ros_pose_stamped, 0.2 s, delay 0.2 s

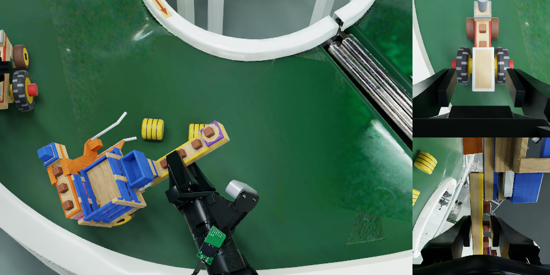R 357 137 187, 83 56 1, -27 38 88, 27. L 458 536 164, 49 16 -86, 31 -95 0, 59. Camera 10 22 1019, 42 9 -90, 20 -98 0
right_pose: {position: {x: 0.3568, y: 0.1372, z: 0.1867}, orientation: {x: 0.171, y: 0.681, z: 0.528, w: 0.477}}
right_gripper: {position: 0.0266}
left_pose: {position: {x: 0.4580, y: 0.5358, z: 0.1638}, orientation: {x: -0.952, y: -0.149, z: -0.264, w: 0.042}}
left_gripper: {position: 0.0588}

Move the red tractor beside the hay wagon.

right_pose: {position: {x: 0.3567, y: 0.1372, z: 0.1867}, orientation: {x: 0.171, y: 0.681, z: 0.528, w: 0.477}}
right_gripper: {position: 0.0000}
left_pose: {position: {x: 0.4722, y: 0.5395, z: 0.1289}, orientation: {x: -0.954, y: -0.147, z: -0.257, w: 0.040}}
left_gripper: {position: 0.0577}
